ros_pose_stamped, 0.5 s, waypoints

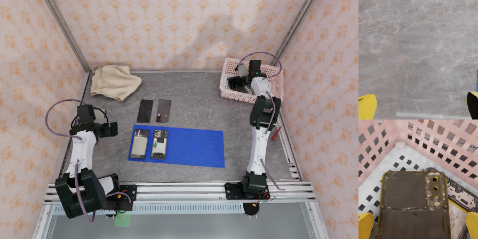R 640 -358 30, 62 18 -77, 32 -94 4, 90. L 270 365 110, 49 4 -87, 8 -100 0, 86. Camera -166 27 945, 50 -2 -86, -1 -100 2
right_pose: {position: {x: 0.6400, y: -0.3577, z: 0.0300}, orientation: {x: -0.926, y: -0.162, z: -0.339, w: 0.035}}
right_gripper: {position: 0.0901}
left_pose: {position: {x: 0.2697, y: 0.3650, z: 0.1095}, orientation: {x: -0.967, y: -0.042, z: -0.251, w: 0.009}}
left_gripper: {position: 0.0857}

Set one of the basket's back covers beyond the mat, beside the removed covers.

right_pose: {position: {x: 0.6359, y: -0.3569, z: 0.0111}, orientation: {x: -0.932, y: -0.159, z: -0.323, w: 0.041}}
right_gripper: {position: 0.0913}
left_pose: {position: {x: 0.2697, y: 0.3650, z: 0.1094}, orientation: {x: -0.967, y: -0.042, z: -0.251, w: 0.009}}
left_gripper: {position: 0.0850}
